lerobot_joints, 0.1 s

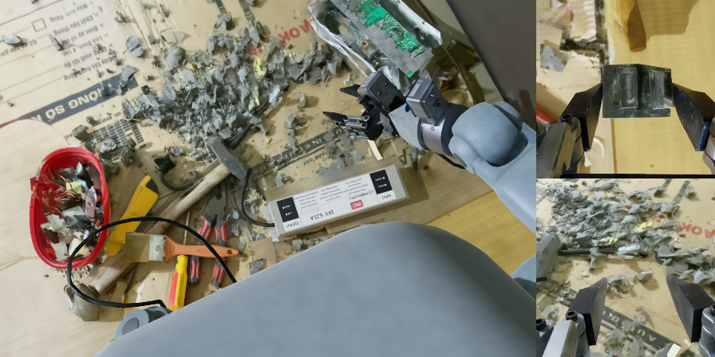R joints -84 49 23 92 23 -12 -22, 417 -285 133, 66 38 -64, 50 -87 0, 51. L joints 76 -61 13 -105 39 29 54, 149 -6 63, -3 -42 -91, -100 8 0, 53. Camera 82 1 1189, 24 -11 -96, -43 -90 0
{"right_j1.pos": -83.7, "right_j2.pos": 49.0, "right_j3.pos": 23.1, "right_j4.pos": 91.9, "right_j5.pos": 22.8, "right_j6.pos": -11.8, "right_j7.pos": -21.9, "right_grip.pos": 50, "left_j1.pos": 76.4, "left_j2.pos": -61.0, "left_j3.pos": 13.2, "left_j4.pos": -105.1, "left_j5.pos": 39.0, "left_j6.pos": 29.2, "left_j7.pos": 53.8, "left_grip.pos": 52}

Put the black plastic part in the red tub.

{"right_j1.pos": -83.7, "right_j2.pos": 49.0, "right_j3.pos": 23.1, "right_j4.pos": 91.9, "right_j5.pos": 22.8, "right_j6.pos": -11.8, "right_j7.pos": -21.9, "right_grip.pos": 49, "left_j1.pos": 75.7, "left_j2.pos": -60.5, "left_j3.pos": 12.3, "left_j4.pos": -105.2, "left_j5.pos": 38.2, "left_j6.pos": 28.5, "left_j7.pos": 54.9, "left_grip.pos": 37}
